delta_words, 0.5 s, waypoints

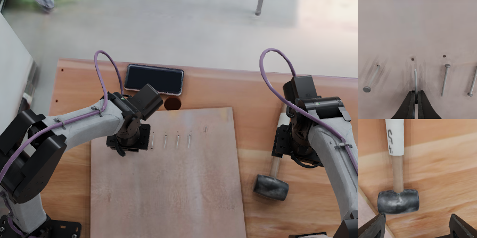R 274 916 242, 14 99 -4, 95 -14 -26, 60. L -125 1035 300, -1 100 -1, 100 1 -9, 3. Camera 1064, 0 94 34, 100 0 0

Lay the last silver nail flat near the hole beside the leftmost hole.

R right 0 open 1 L left 8 down 15 near 9 tipnear 2 tipleft 3 open 15
